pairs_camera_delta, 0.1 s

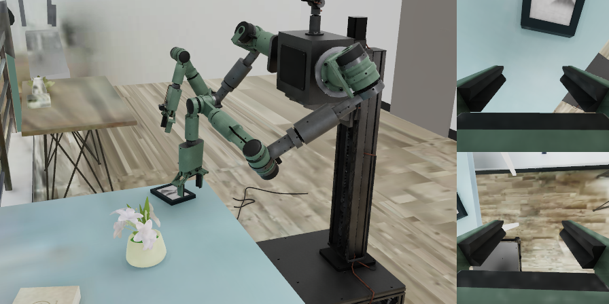R -279 -96 2318, -26 94 22, -31 -30 90, 75. L -137 142 1891, -6 89 45, 67 -30 68, 75. Base. Camera 857, 0 -94 -34

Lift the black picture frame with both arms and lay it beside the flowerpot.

R: position x=+0 y=+0 z=+0 | L: position x=-9 y=+2 z=+41 rotation rx=-0.6 ry=+5.0 rz=+3.5 | base forward=+0 left=+0 turn_left=+0.0
